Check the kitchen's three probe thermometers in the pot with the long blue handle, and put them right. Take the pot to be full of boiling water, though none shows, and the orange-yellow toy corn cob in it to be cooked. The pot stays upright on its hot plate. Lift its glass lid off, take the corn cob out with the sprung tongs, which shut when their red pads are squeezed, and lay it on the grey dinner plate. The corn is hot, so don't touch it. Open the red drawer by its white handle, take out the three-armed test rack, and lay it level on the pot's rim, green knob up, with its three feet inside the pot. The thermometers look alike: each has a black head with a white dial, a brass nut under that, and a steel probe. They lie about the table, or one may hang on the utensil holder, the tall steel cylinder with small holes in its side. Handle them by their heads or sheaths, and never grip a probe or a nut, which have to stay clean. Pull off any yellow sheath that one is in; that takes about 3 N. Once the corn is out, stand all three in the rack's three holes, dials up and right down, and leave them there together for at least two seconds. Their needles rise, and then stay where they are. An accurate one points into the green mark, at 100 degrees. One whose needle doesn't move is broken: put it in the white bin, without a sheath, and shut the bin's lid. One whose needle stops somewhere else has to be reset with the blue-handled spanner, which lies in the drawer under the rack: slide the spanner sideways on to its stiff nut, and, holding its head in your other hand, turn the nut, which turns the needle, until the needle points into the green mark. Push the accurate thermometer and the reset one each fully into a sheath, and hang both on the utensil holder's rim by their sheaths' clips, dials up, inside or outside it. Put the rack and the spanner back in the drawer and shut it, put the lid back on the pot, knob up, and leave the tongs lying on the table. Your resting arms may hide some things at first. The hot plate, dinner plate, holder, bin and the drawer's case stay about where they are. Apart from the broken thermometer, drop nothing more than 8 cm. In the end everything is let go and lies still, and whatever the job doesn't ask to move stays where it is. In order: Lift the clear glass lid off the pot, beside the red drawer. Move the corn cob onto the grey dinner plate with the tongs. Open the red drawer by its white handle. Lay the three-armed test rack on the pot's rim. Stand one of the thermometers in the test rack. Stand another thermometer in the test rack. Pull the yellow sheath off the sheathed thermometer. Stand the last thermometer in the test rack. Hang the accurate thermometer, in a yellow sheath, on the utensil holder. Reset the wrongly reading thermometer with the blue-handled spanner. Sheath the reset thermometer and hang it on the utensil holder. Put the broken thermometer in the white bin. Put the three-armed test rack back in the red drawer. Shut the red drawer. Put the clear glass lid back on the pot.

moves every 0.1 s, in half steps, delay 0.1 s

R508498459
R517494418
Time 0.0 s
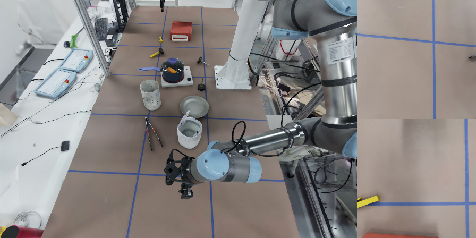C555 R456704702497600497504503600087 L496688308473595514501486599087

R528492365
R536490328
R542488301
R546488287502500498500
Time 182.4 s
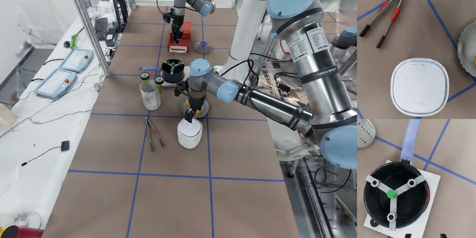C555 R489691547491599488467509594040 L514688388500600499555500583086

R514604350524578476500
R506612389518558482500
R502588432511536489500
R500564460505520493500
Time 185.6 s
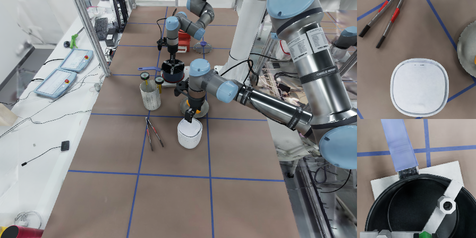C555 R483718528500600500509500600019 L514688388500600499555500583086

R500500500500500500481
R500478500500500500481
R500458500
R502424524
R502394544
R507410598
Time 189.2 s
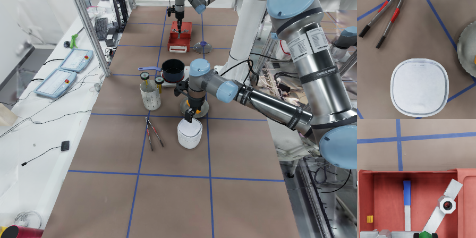C555 R495723643501600500508500600019 L514688388500600499555500583086

R502608498
R502604500
R502582500
R502562500
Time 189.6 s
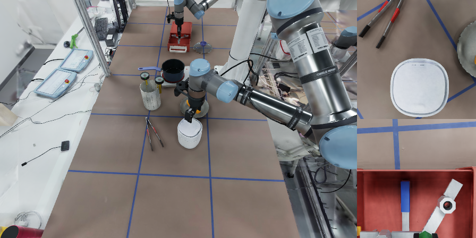C555 R495735643503600500508500600019 L514688388500600499555500583086

R502546500
R502534500
R502524500
R502516500
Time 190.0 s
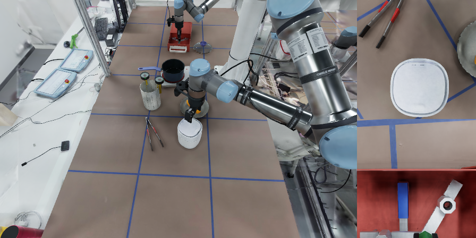C555 R495740643503600500508500600019 L514688388500600499555500583086

R502508500500500500521
R502504500500500500521
R502502500500500500521
R502500500500500500521
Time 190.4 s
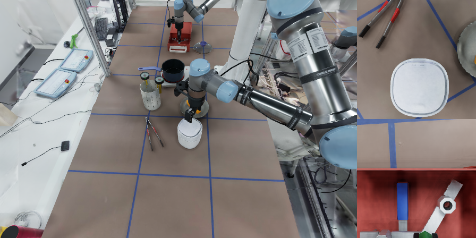C555 R495741642503600500508500600020 L514688388500600499555500583086

R502500500500500500519
R502500500500500500505
hold
hold
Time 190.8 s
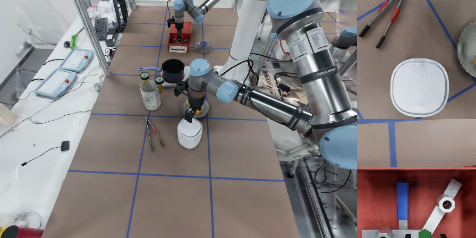C555 R496741642503600500508500600040 L514688388500600499555500583086

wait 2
R498456500
R498412500
R494382482500518500500
R493362463502538500500
R489396427502570500500
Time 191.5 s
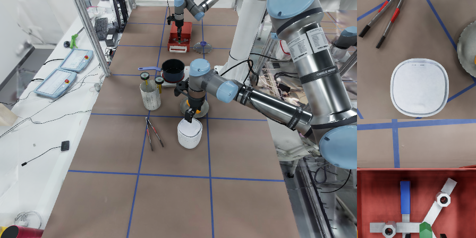C555 R495731641503600500511500599040 L514688388500600499555500583086

R488434397502596500500
R486470375502616502500
R485496361502628502500
R486508353502634502500
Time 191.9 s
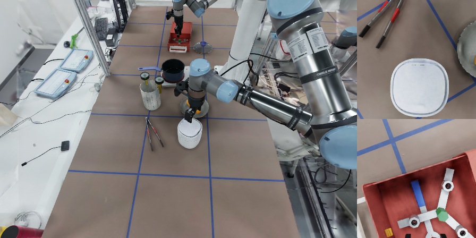C555 R494724629502600500549499587040 L514688388500600499555500583086

R486514349502638502500
R486518349502640502500
R486520347502640502500
R487532355502634502500
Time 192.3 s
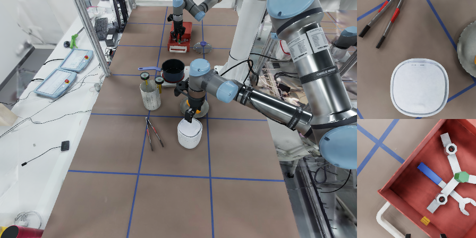C555 R492725611501600499589500546040 L514688388500600499555500583086

R487542363502626502500
R490570396502596500500
R493594428500566500500
R497600464500540500500
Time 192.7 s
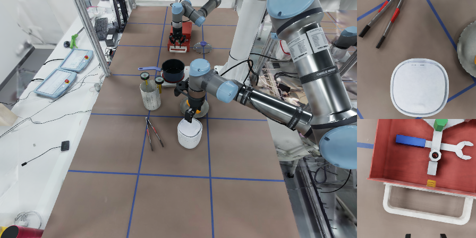C555 R491731596500600500600500500040 L514688388500600499555500583086

R499596490500520500500
R501570516500510500500
R503546534
R506526560
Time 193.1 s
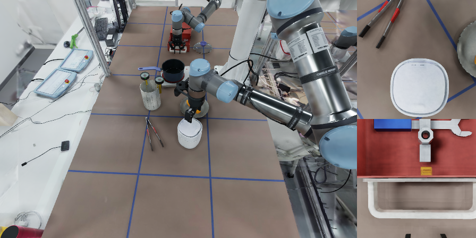C555 R491741595500600500600500491040 L514688388500600499555500583086

R507514578
R508508604
R507502624
R509500640
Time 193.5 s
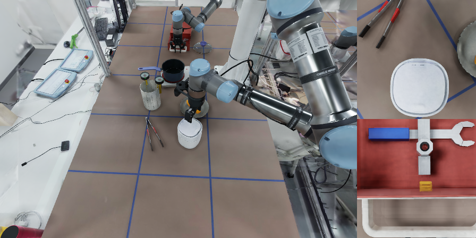C555 R492743605500600500600500491040 L514688388500600499555500583086

R512500650
R512498654
R512498656
R511498638
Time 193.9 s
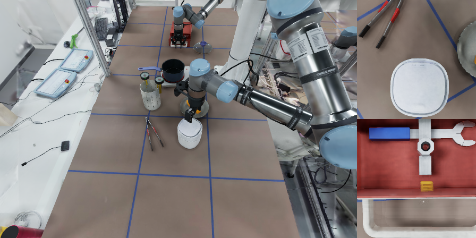C555 R493743622500600500600500491040 L514688388500600499555500583086

R509498620
R507498592
R504498570
R503498556
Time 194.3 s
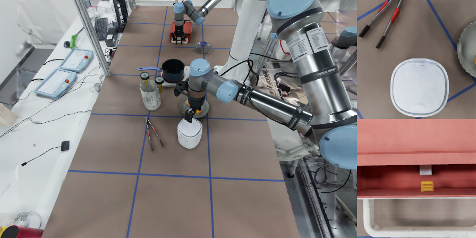C555 R494743636500600500600500491040 L514688388500600499555500583086

R502498546
R501500534
R500500524
R499500514
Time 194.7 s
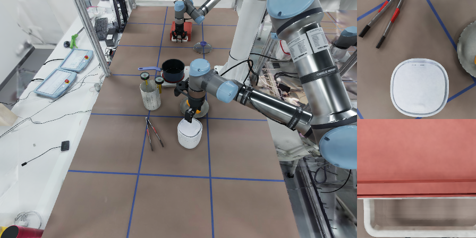C555 R495743641500600500600500491040 L514688388500600499555500583086

R499500508
R499500506
R498500504
hold
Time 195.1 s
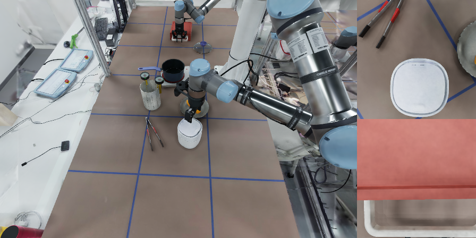C555 R495743641500600500600500491040 L514688388500600499555500583086

hold
hold
hold
hold
R500468480500500500540
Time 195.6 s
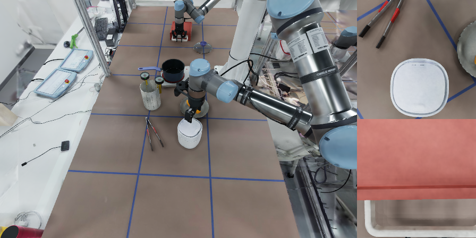C555 R495743642500600500600500491040 L514688388500600499555500583086

R498434462500500500540
R517390450500490500540
R537360444500478500540
R591378443500452500538
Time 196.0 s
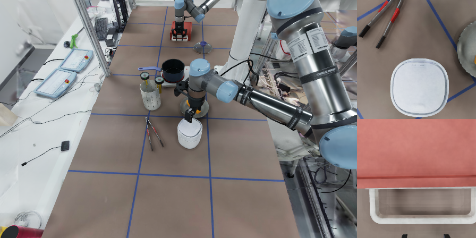C555 R496735638500600500600500493062 L514688388500600499555500583086

R639406443500428500524
R680438443500408500510
R705460441498394500507
R718472442498388500500
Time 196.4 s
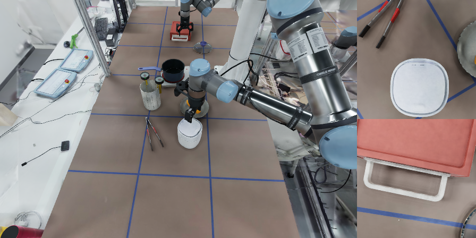C555 R512724632500600501597499523086 L514688388500600499555500583086

R722476441498386500500
R722482441498386500500
R718486442498386500500
R669522456498408500500
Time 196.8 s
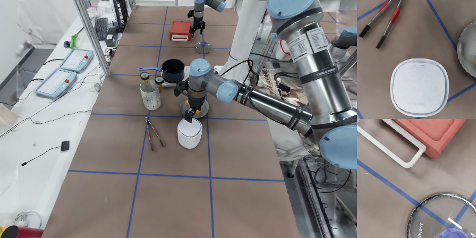C555 R539722625500600501576499565086 L514688388500600499555500583086

R618556473498432500500
R571556483498458500500
R537546493498476500500
R520528496500488500500
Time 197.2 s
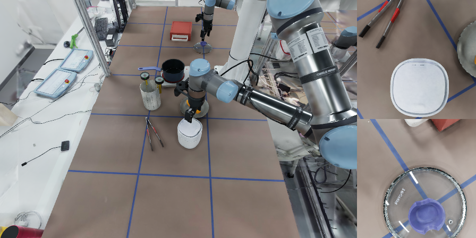C555 R552728622500600500556500583086 L514688388500600499555500583086

R510514497500494500500
R506506497
R504502498
hold
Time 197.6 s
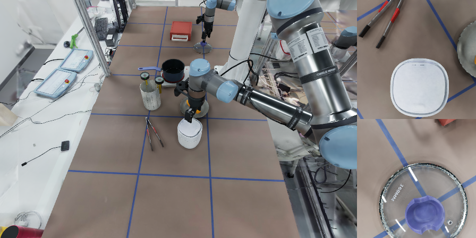C555 R554729622500600501554500584086 L514688388500600499555500583086

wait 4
R479516514
R460534528
R459550530
R462562528
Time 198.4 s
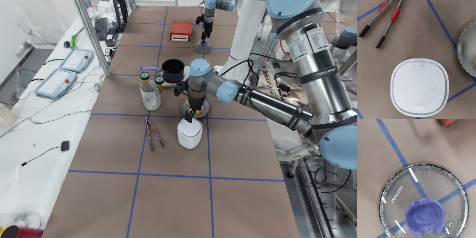C555 R551732623500600500554500584086 L514688388500600499555500583086

R474556519
R485546511
R491536507
R494528505
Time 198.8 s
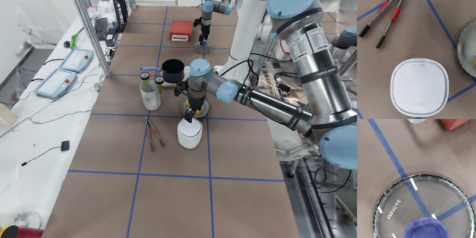C555 R549738625500600500554500584086 L514688388500600499555500583086

R496518502
R498512502
R498506502
R500504502
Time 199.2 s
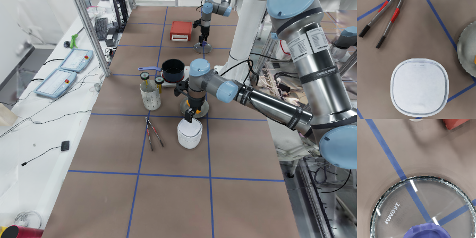C555 R548740626500600500554500584086 L514688388500600499555500583086

R500502500500500500460
R500502500500500500460
R500502500500500500460
hold
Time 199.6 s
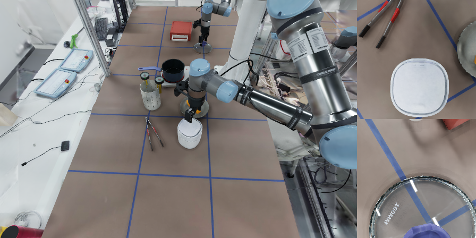C555 R548740626500600500554500584077 L514688388500600499555500583086

R500500500500500500460
R500500500500500500460
R500500500500500500460
R500500500500500500460
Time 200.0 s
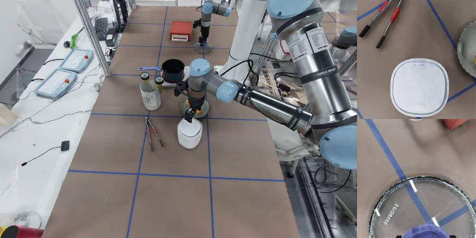C555 R548740626500600500554500584062 L514688388500600499555500583086

R500480500500500500460
R500460500
R490426483
R481396466
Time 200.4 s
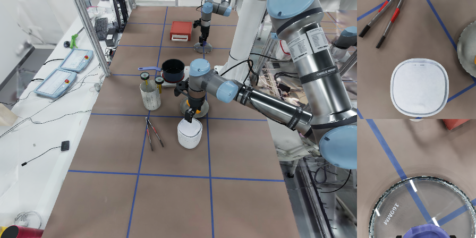C555 R548738625500600500554500584062 L514688388500600499555500583086

R459388423
R441388385
R426392354
R417396337
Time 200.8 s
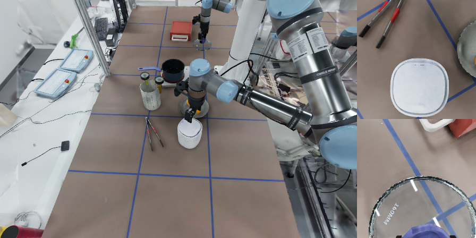C555 R543726615500600500554500584062 L514688388500600499555500583086

R412398327
R411398321
R409402318
R409408318
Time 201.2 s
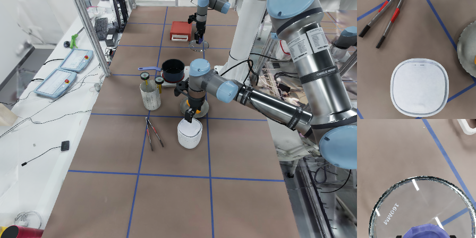C555 R533714594500600500554500584062 L514688388500600499555500583086

R406420314
R404428312
R402442308
R402454306
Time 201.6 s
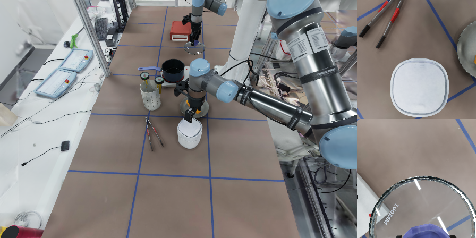C555 R522705572500600500554500584062 L514688388500600499555500583086

R399464304
R399474302
R399478300
R399482300
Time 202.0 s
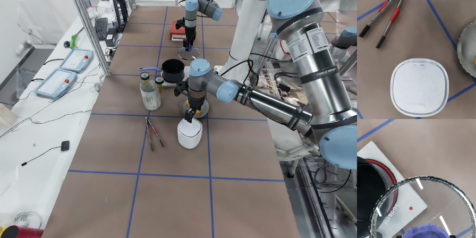C555 R510702548500600500554500584062 L514688388500600499555500583086

R404484312
R411486323
R434488372
R456490414
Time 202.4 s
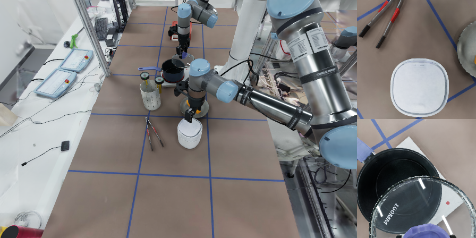C555 R499701526500600500554500584062 L514688388500600499555500583086

R473492452
R486494477
R491496491
R496496496
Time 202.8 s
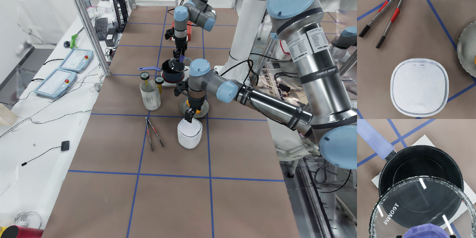C555 R496700520500600500554500584062 L514688388500600499555500583086

R496498498
hold
hold
hold
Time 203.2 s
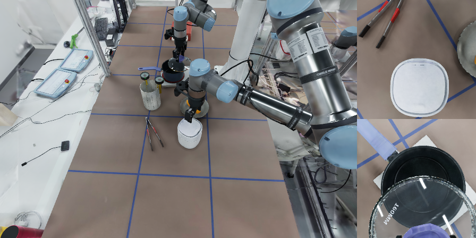C555 R495700520500600500554500584062 L514688388500600499555500583086

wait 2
R479510516
R459520532
R438530546
R423538555
R430540549
R444542541
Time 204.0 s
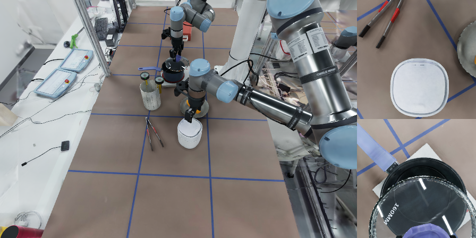C555 R488703525500600500554500584062 L514688388500600499555500583086

R462540528
R478540518
R489534511
R495530507
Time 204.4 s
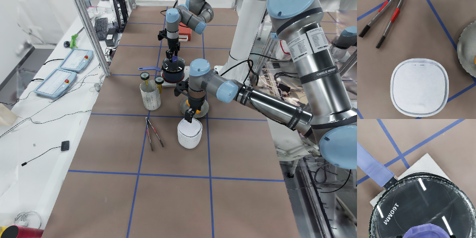C555 R484707528500600500554500584062 L514688388500600499555500583086

R498528504
R500526502
R500520502
R502516500
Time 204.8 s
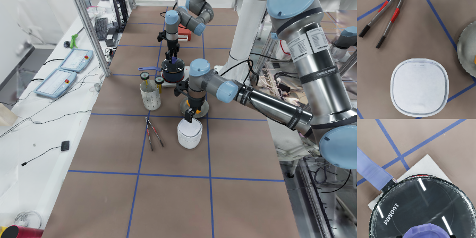C555 R483710528500600500554500584062 L514688388500600499555500583086

R502510500500500498524
R504508500500500498524
R504506500500500498524
R504504502500500500524
